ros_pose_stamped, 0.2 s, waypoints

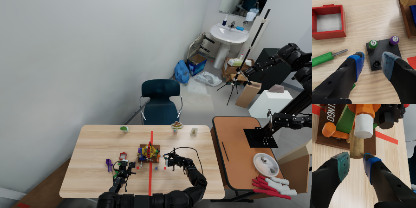R 350 -128 97, 45 74 -50, 76 -4 64, 15. L 305 157 42, 75 -13 -65, -18 -98 0, 22. Camera -68 -62 1273, 62 0 -78, -1 -100 -1
right_pose: {position: {x: 0.3505, y: -0.1284, z: 0.0969}, orientation: {x: -0.518, y: -0.693, z: -0.500, w: 0.048}}
right_gripper: {position: 0.0152}
left_pose: {position: {x: 0.3049, y: 0.1573, z: 0.0423}, orientation: {x: 0.905, y: -0.082, z: 0.416, w: 0.037}}
left_gripper: {position: 0.0224}

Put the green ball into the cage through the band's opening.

right_pose: {position: {x: 0.3501, y: -0.1281, z: 0.0971}, orientation: {x: -0.514, y: -0.693, z: -0.503, w: 0.051}}
right_gripper: {position: 0.0000}
left_pose: {position: {x: 0.3161, y: 0.1523, z: 0.0326}, orientation: {x: 0.905, y: -0.081, z: 0.415, w: 0.040}}
left_gripper: {position: 0.0232}
